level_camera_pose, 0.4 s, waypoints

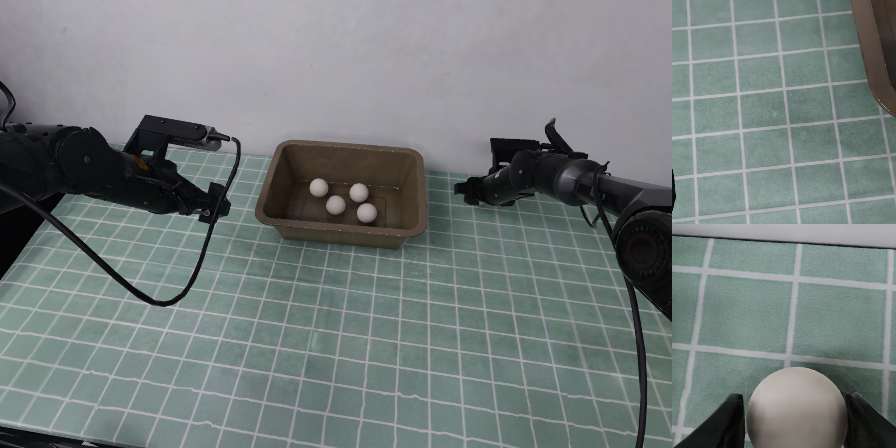R 301 532 494, 2 85 53, 100 1 -5, 39. L -217 390 354, 14 84 52, 96 0 -26, 100. Camera 558, 0 78 62, 100 0 0
R575633374502585553600501495039 L446597339514584552596500474100

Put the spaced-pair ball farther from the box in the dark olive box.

R573616372502585553600500496034 L446597339514584552597501474100
